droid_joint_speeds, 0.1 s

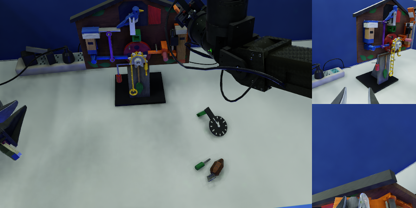R joints 27 98 78 13 16 53, 511 -93 304, 97 20 -17, 0 -64 -77, 12. L joints 17 97 21 92 54 -11, 366 269 188, 79 -60 14, -61 -79 0, 22. Camera -43 22 618, 68 -6 -73, -9 -100 0

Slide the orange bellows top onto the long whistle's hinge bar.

[-0.03, 0.02, -0.01, 0.03, -0.03, 0.00, 1.00, 0.00, 0.00, 0.00, 0.00, 0.00, 0.00, 0.76]
